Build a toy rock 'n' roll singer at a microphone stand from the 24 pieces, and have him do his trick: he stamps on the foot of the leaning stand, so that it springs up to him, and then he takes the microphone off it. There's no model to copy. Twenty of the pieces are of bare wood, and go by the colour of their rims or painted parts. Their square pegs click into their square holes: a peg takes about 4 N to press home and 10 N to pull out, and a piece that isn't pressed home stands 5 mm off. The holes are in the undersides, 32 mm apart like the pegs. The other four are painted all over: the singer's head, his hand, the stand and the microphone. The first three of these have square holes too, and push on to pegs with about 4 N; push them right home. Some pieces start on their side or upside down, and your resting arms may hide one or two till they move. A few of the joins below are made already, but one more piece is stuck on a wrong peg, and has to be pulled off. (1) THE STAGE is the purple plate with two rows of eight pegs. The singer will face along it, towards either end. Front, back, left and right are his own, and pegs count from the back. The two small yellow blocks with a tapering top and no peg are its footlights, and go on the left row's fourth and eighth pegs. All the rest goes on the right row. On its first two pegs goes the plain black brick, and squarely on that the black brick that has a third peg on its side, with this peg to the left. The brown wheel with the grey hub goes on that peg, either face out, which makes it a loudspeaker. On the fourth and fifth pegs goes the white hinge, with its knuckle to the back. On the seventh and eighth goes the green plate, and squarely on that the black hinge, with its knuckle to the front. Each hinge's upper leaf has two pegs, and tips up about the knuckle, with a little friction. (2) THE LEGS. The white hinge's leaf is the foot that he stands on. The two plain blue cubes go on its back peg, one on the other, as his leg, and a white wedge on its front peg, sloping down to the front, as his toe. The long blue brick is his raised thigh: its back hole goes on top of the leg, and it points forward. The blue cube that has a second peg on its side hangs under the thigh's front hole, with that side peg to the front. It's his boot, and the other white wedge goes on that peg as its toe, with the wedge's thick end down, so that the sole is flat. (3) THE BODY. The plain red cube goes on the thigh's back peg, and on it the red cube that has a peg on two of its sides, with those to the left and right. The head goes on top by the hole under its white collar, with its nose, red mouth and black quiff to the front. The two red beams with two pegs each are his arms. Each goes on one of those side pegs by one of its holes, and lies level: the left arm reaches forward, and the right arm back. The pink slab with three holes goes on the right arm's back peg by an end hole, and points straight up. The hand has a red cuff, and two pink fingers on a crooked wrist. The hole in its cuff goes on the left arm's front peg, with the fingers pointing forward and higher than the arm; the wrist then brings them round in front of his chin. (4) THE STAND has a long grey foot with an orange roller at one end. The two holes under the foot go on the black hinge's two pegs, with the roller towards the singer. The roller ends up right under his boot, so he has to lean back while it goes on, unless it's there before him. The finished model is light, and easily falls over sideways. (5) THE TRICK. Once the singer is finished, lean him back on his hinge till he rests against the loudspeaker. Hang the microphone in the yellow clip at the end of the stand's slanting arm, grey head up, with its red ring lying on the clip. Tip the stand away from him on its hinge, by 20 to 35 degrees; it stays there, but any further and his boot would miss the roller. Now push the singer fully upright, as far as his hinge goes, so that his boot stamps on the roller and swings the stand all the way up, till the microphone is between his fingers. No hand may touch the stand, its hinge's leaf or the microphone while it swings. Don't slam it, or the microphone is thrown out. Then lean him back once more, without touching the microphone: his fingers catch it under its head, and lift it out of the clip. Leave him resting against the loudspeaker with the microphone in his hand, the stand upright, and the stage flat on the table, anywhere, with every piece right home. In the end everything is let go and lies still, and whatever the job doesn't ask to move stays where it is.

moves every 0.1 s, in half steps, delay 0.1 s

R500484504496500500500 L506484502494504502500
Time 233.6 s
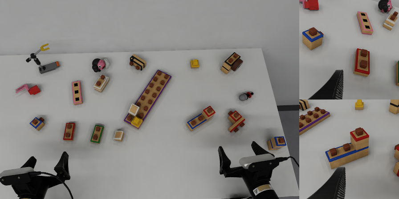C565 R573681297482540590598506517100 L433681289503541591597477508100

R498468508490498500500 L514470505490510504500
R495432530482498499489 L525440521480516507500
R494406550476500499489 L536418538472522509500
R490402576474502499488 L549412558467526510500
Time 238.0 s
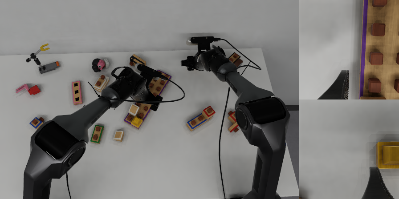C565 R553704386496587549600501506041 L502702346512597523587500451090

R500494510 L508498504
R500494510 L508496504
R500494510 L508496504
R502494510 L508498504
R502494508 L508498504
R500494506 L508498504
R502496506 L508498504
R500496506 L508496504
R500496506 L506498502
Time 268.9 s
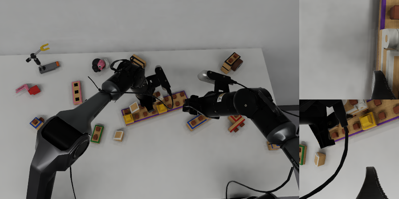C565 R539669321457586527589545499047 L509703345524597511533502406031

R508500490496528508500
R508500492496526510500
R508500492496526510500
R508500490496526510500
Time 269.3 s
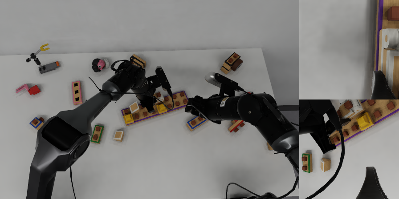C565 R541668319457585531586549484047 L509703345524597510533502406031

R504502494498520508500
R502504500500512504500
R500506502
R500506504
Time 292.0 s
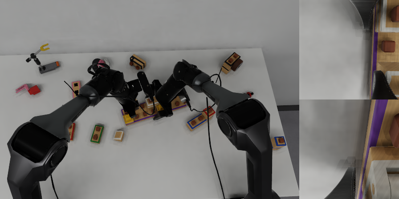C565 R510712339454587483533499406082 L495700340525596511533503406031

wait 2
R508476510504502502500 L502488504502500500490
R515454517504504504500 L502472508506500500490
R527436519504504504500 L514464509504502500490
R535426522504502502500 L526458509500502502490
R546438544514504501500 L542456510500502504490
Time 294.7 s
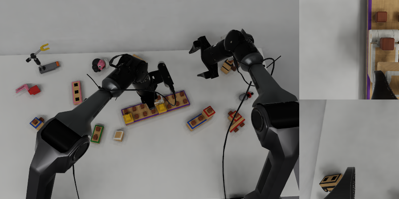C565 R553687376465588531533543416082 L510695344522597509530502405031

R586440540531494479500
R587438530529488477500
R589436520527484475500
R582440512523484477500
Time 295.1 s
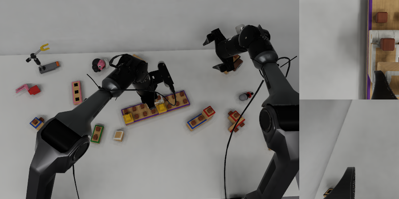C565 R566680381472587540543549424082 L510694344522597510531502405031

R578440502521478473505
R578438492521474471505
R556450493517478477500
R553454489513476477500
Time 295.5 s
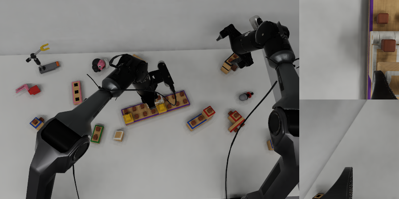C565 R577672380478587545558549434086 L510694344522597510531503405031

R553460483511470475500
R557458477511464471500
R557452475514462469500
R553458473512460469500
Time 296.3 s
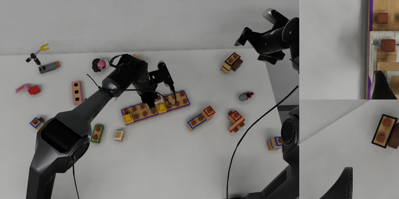C565 R590664372485589543589531468086 L510695344522597510531502405031

R545472474509458470500
R541476476507458470500
R537478478507458470500
R531486477505458472500
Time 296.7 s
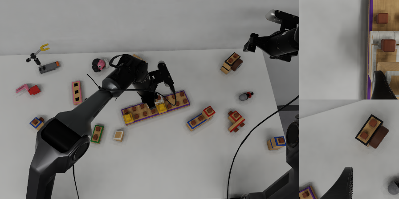C565 R596661368487590542598518491086 L510695344522597510531502405031

R527490479505456474500
R519498485505454478500
R512506491503454482500
R506514502505454486500
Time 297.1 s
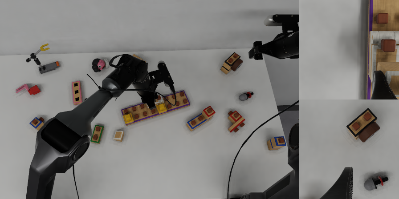C565 R599661366488591540598505516086 L510695344522597510531502405031

R497522512504452490500
R493536526506452494500
R490544536506452496500
R490552544508452500500
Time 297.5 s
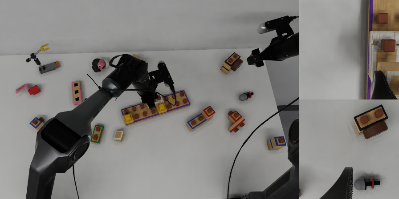C565 R597667368481591536591502542086 L510695344522597510531502405031

R490558550510454504500
R494542536508468504500
R496542538510474504500
R498544544514478505500
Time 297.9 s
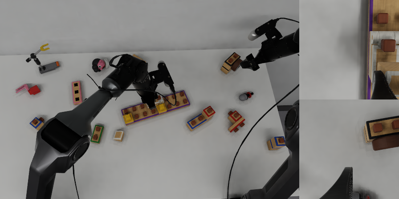C565 R595678373472591532579504561086 L510695344522597510531502405031

R500546550516478505500
R504536544514484503500
R502526538512492501500
R500520532512496501500
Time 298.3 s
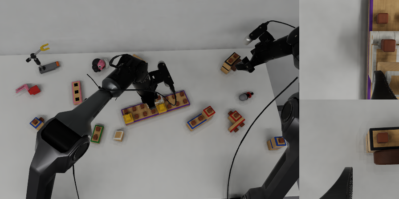C565 R593687378466589531572504569086 L510695344522597510531502405031

R497518530510498500500
R495514526510498500500
R495512524508500500500
R493506522510498500500
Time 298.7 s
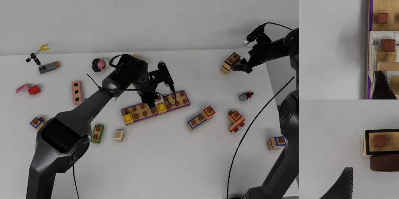C565 R593691381466588532572503569086 L510695344522597510531502405031

R493506522508498500500
R493506520508498500500
R495508520508500500500
R495502520508500500500
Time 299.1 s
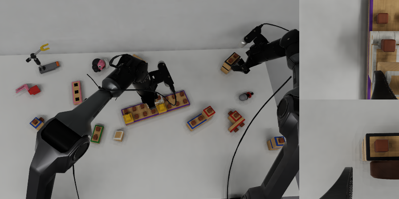C565 R592693382465588532571502570086 L510695344522597510531502405031

R497498516508500502500
R499494512508500502500
R499492512508500500500
R501492512506500500500
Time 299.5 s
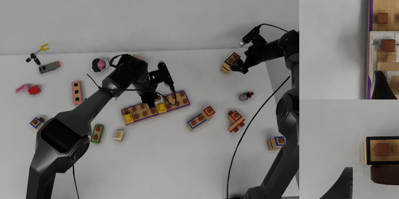C565 R592694383465588532571502571086 L510695344522597510531502405031

R502492510506500500500
R502492510506500500500
R502492510
R502492510
R502492508
R502492508
R502492508
R502492508506500500500
R502492508
R502492508
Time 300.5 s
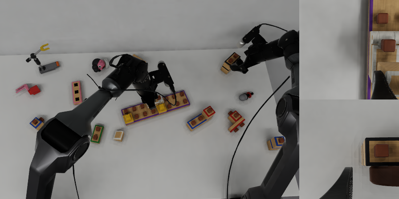C565 R592694383465588533571502571086 L510695344522597510531502405031

R502492508 L498508502500498498490
R502492508 L498514502
R502492508 L498512504500498496490
R502492508 L498508504
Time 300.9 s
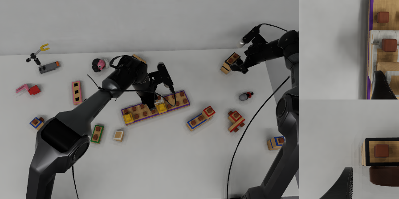C565 R592694383465588533571502571086 L510696344523597510532502405031

R502494506 L498506504
R502494506 L498506500
R502496502 L500506500
R500496502
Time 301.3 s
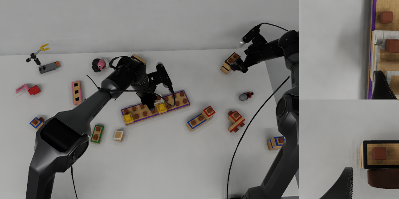C565 R592694384465587534571501571086 L510698345524597510534501406031

R500496502
L500496500
R502496502 L500490502
R502496502 L500490502
L500490500
L500492500
L500492500
L500492500
L500492500
L500492500
L500492500
L500494500
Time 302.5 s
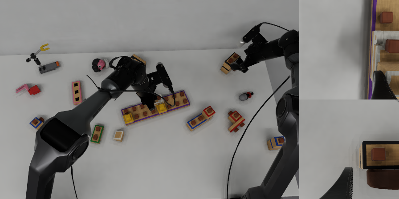C565 R592693384465587534571501571086 L510697345524597510533501406031

L500496500
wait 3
L494524490496502506490
L489552477489504512490
L485566473487504513490
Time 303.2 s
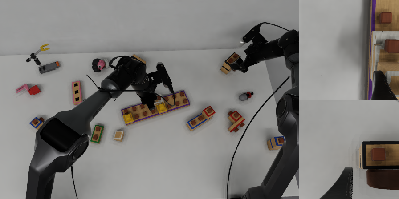C565 R592693384465587534571501571086 L510698344523597509533501406031

L481576471485504515490
L479578471483504515490
L479578469483504515490
L479576469483504515490
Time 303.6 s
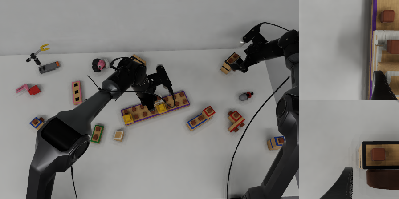C565 R592693384465587534571501571086 L510699344523597509532501405031

L479574471483504515490
L487552479489504512490
L493530488496502508490
L498512498500500502490
L504496508504500498490
L502498506
L502500504
L500502504
hold
L502500504
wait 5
L488524489494500506490
L479546477485502513490
L475564471483502515490
L472582467479502517490
L474586463477502517490
L474590459475502517490
L474590459475502517490
L474588459475502517490
L479564473483502513490
L485538485492502510490
L494516494498502504490
L504494504502500498490
L504496502
hold
hold
hold
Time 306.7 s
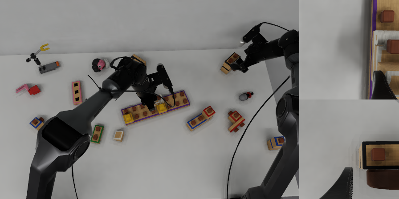C565 R592693384465587534571501571086 L510699345523597509532501405031

R494518508502502500500
R487536517 L502500500
R483548525502502502500 L502500500500500500520
R477558525500502502500 L500500500500500500520
R483544515 L496486498500500500512
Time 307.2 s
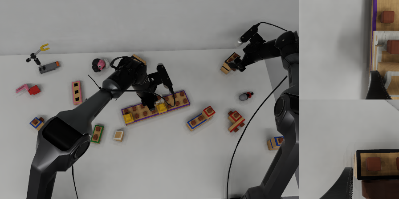C565 R590698388465586537572499570086 L510699345523597509532501405049

R490524510 L492474498
R496512502 L488466497502498500500
R496510500 L486464495
R496510500 L488470497
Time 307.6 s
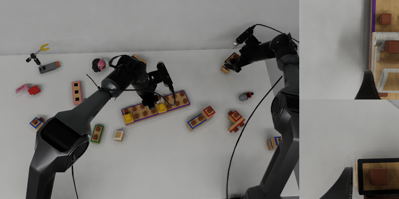C565 R589700389466586538572498569086 L510694345524596511532503405049

R496510500 L488480497
R496510498 L490484496
R496512498 L488484493496500502500
R496512498 L488486493
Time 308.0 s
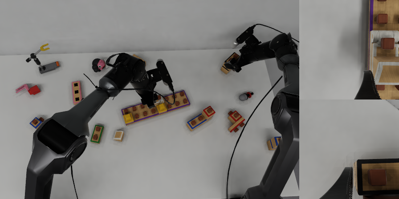C565 R589700389466586538572498569086 L509692344524596511531503405049

R494514494496498500500 L490490496
R494518490492496500500 L492494496
R494518490492496500500 L494496498
R494516490494498500500 L494496498
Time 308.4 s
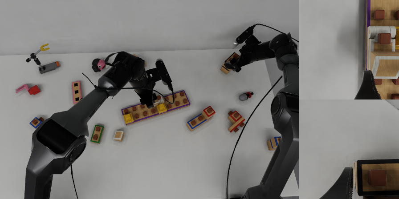C565 R589700390466586539572498569086 L509691344523597509531502405049

R496516490494498500500 L494496498
R496516490494498500500 L496496498
R495516488492498500500 L494496498
R497516488494498500500 L496496498
R496516490494498500500 L496498498
R496516490494498500500 L494498500
R495516488492498500500 L496498500
R497516488492498500500 L496496498
R497516488494498500500 L494498498
R496516490494498500500 L494498498
R496516490494498500500 L496498498
R497516488494498502500 L494498498
R495524482490498502500 L494498498
R493532476486498501500 L494498498
R493538472484498501500 L494498498
R493540472484498501500 L494498498
R495534474486498501500 L496500498
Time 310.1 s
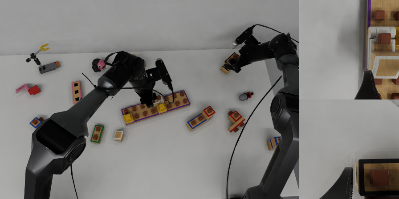C565 R589701389465586537572499570086 L508690344524597510531502405049

R495530478488498501500 L496502498
R496516490494498502500 L498504498
R498504500498500500500 L498504496
R498506500 L498502496
R496508498 L498504496
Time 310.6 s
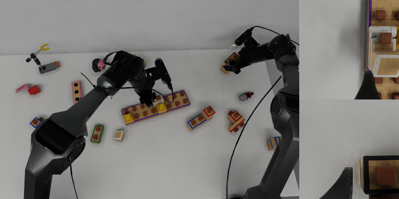C565 R589701388465586536571499570086 L508690344524597510532502405049

R496510494 L498504498
R496512492 L500504498
R494512492 L500504498
R494512492 L500502498
R496512492
R496512492
R496512492
R496512492
R496512492
R496512494
R496510494
R498508496
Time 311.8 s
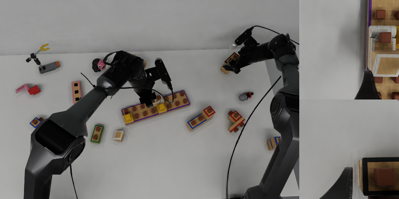C565 R589702388465587536571500570086 L508690344524597510532502405049

R500506496
R500506496
R500506496
R500506496
R500504496
R500504498
hold
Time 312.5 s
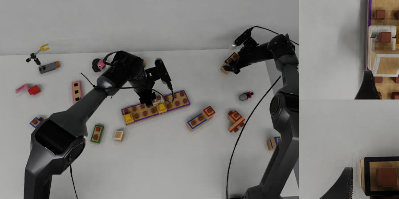C565 R589702388465587535571500570086 L508690344524597510532502405049

hold
hold
hold
R500500500500500500465
R500500500500500500465
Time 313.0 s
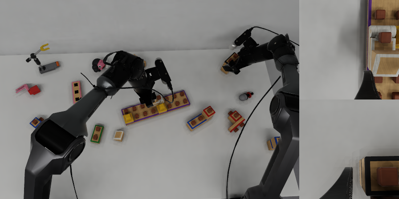C565 R589703388465587535571500570072 L508690344524597510532502405049

R500500500500500500480
R500500500500500500490
R500500500500500500490
R500500500500500500490
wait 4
R500478498502500500490 L490494506502494500500
R500454498 L477488511506488500500
R496430494502500498490 L455482524514476501508
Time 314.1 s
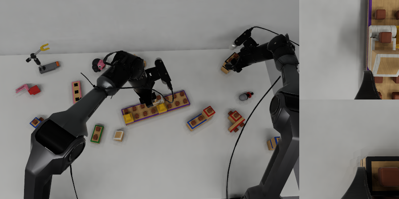C565 R588702387465587534571502570063 L507690344523597510533502406049

R494406494 L434476537524466503508
R477402485506508496490 L432476549530464501509
R459412472504512496490 L435480551530466501506
R450428466502514496490 L444482545528470501500
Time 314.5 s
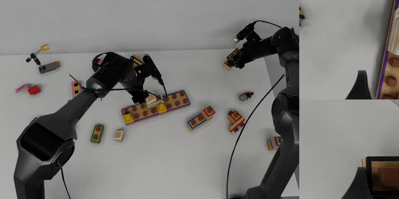C565 R585689384467588534573501568063 L497688349518595524549512414062

R446440461502516496490 L450484542526474499506
R448446459502518496490 L452484542528476497506
R448446457504518496490 L452484544528476497500
R465458474506512496490 L466484534522482499500
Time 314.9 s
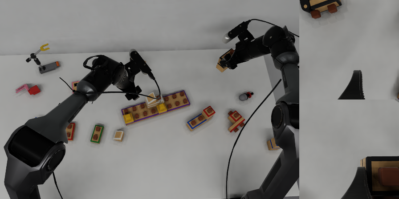C565 R575682376472590534578501563063 L489687355514592537561522423068

R463464470506514498490 L468484535522484497506
R456466464506516498490 L466484536526484495506
R448464453506520498490 L462482542530482493500
R459468470506514498490 L472482535524486493500
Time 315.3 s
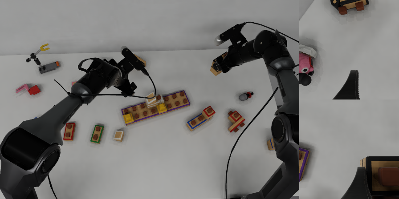C565 R568678369476590536582499557063 L483686360511587548568529432073

R459474470508516500490 L476482535524488491506
R452482464508518500490 L476484539527488489506
R444484455508522500490 L472484545531486487500
R457484472510516500490 L478484535524490491500
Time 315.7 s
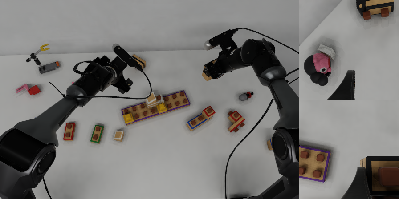C565 R559676361480590538587499549063 L479686365510580558574533442079

R455490478510514502490 L486486533525494487506
R447496477512514505490 L492490538525496483506
R437502473512518507490 L492492544529496479500
R427510476512516509490 L500498544527498477505
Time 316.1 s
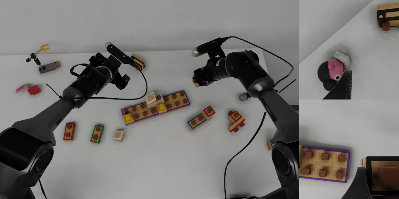C565 R550678356483590541591498542063 L476685371513572568579534449084

R427518484510514508490 L510506539523502475505
R426522490510512508490 L516512535521506473500
R446514497510508506490 L515508525515506479500
R458534502508506506490 L523518523511510477500
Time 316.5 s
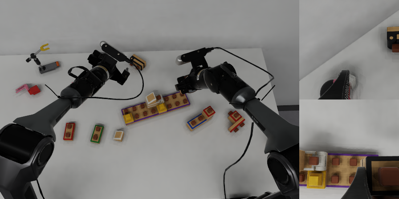C565 R538682352483588544594500535063 L477686377521562576583529453089

R462552506506504504490 L531530522509512470500
R466556506504502504490 L533534520507514470500
R480546509504502504490 L539546516502518468500
R493530512506502502490 L541550512498520468500
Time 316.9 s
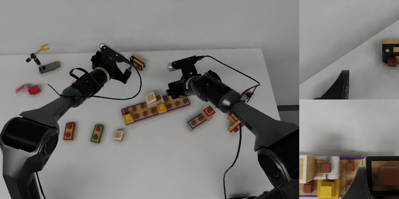C565 R534691352483588544594501533063 L480693381533555576584519450089

R501518514506502502490 L542544510498518468500
R501508512506500502490 L539530512499516476500
R502502510506500502490 L535518516501512482500
R500496508506498502490 L529512515501508488500
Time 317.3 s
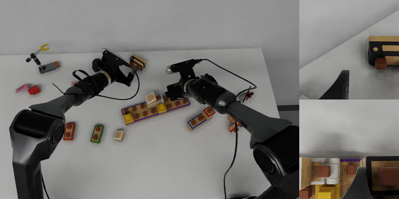C565 R534694352483588545594501533063 L486701383545552572582506444089

R500496508 L525510511500506490500
R500496508 L522506509500506492500
R500494508 L522504507500506494500
R500496506 L522502507502508494500
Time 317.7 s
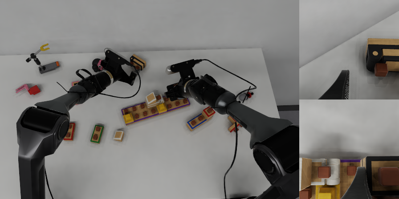C565 R534694352483587546594501533063 L487704386547552571582503443089

R500496506 L520504505502508494500
R500496506 L520504505500506492500
R500494508 L518500501500506494500
R500494508 L516496499502506496500
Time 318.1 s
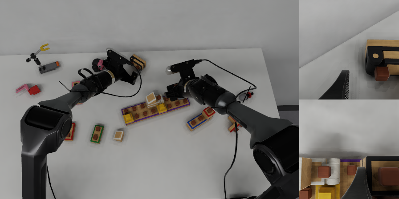C565 R533694352483587546594501533063 L489706387549551571581502442089

R500496506 L512494499502506496500
R500496506 L512492499502504496500
R502496506 L510492496502504496500
R502496504 L510492496502504496500
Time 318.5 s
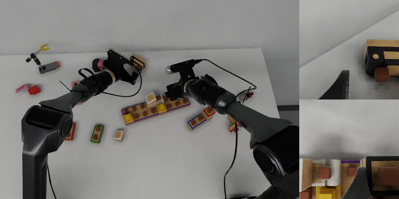C565 R533694353483587546594501533063 L489706387549551570581502442089

R502496504 L510492496
R502496504 L510492496
R502496506 L510492496
R500496506 L510492496
R502496504 L510492496
R502496504 L510492496
R502496504 L510492496
R502496504 L510492496
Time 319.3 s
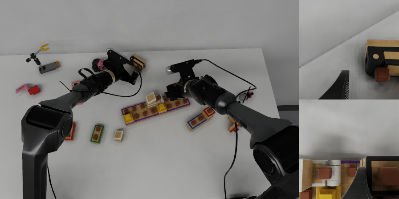C565 R533694353483587546594501533063 L489706387550551570581502442089

R502496504 L508494496
R502496504 L506496498
R502496504 L504498498
R502496502
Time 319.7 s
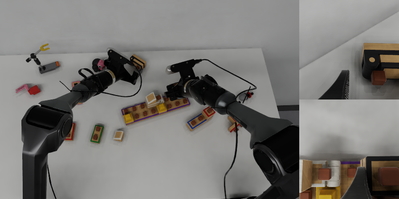C565 R533694353482587547594501533063 L490705387551550570581501441089

hold
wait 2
R504502502
R508508502500502498490
R510510502
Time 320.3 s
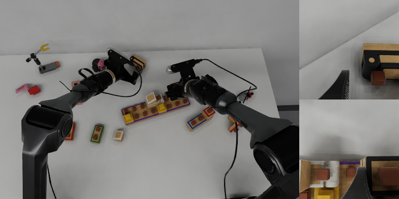C565 R534694353483587547594501533063 L490705387551550570581501441089

R506512500
R504512500
R502514500
R502514500
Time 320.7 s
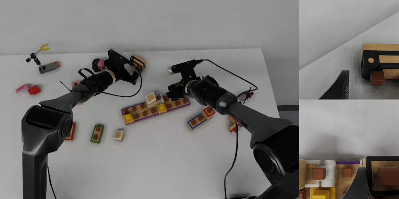C565 R535695353483586547594500534063 L490705387551550570580501441089

R502512500
R500510500
R500506500
R500504498
